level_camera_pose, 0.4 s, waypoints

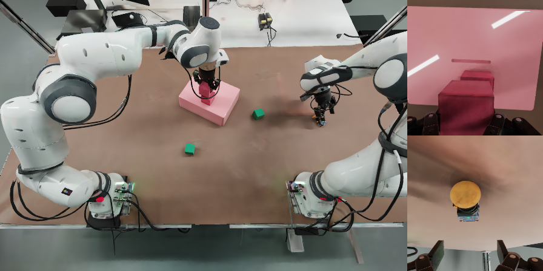R 718 856 434, 48 61 -63, 80 1 60, 72. L 7 723 533, -3 100 0, 89 3 -45, 54. Camera 935, -1 94 35, 100 1 0
R679714358548561437580501560072 L502681383497600500589503455054

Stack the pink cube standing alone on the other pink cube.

R679714357548561437580500561073 L503681385500600499588500453014
